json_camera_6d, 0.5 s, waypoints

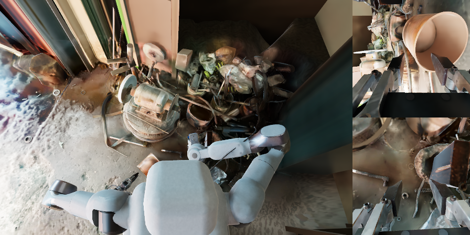R 118 170 1301, 6 -1 100, 98 -19 -6, 44. L -251 370 1335, 67 -52 53, -21 55 81, 41. Camera 1503, 2 -40 -92
{"right": {"position": [0.118, 0.170, 1.301], "rotation": [-0.189, -0.982, 0.002, 0.980, -0.189, -0.064], "gripper": 0.044}, "left": {"position": [-0.251, 0.370, 1.335], "rotation": [0.712, 0.651, -0.263, -0.208, 0.553, 0.807], "gripper": 0.041}}

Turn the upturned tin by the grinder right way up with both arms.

{"right": {"position": [0.118, 0.170, 1.300], "rotation": [-0.189, -0.982, 0.003, 0.980, -0.189, -0.064], "gripper": 0.044}, "left": {"position": [-0.217, 0.340, 1.360], "rotation": [0.725, 0.638, -0.259, -0.197, 0.553, 0.810], "gripper": 0.042}}
